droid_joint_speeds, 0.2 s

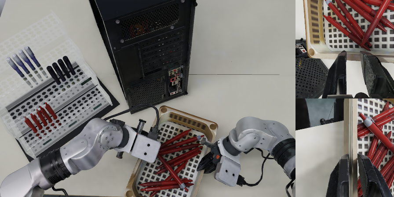R joints -69 -59 76 20 15 -63 63, 213 -76 76, -33 56 -76, 29 83 49, 9. L joints -71 75 -55 -31 -22 28 -57, 265 66 134, 20 -50 -84, -86 33 -40, 18. Camera 20 3 868, 45 8 -89, 5 -100 -7

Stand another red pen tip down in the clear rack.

[0.00, 0.00, 0.00, 0.00, 0.00, 0.00, 0.00, 1.00, -0.67, -1.00, -0.51, -0.43, 0.70, 0.83, -0.74, 0.79]
